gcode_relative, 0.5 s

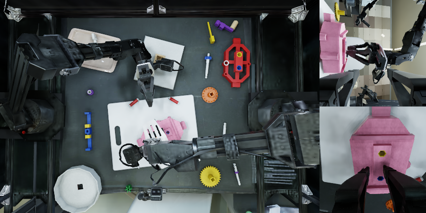R -84 -21 78, -1 -7 -100, 92 39 -4, 21. L 49 20 127, -94 -26 21, 22 0 98, 52. Camera 15 -8 701, 3 -1 -100, 0 -100 1

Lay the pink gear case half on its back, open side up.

T1 G91 G1 X0.0 Y0.1 Z2.6 A0.4 B-0.2 C0.2 S42.2
T2 G91 G1 X0.0 Y0.0 Z0.0 A0.0 B0.0 C0.0 S51.0
